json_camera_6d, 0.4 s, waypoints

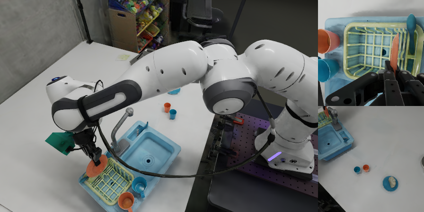R -242 218 737, 21 87 45, -76 -15 64, 5. Camera 884, 0 -65 -76
{"arm": {"position": [-0.242, 0.218, 0.737], "rotation": [-0.619, 0.475, -0.626, -0.756, -0.146, 0.638], "gripper": 0.005}}

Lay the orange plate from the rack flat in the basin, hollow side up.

{"arm": {"position": [-0.236, 0.202, 0.718], "rotation": [-0.617, 0.479, -0.624, -0.760, -0.156, 0.631], "gripper": 0.000}}
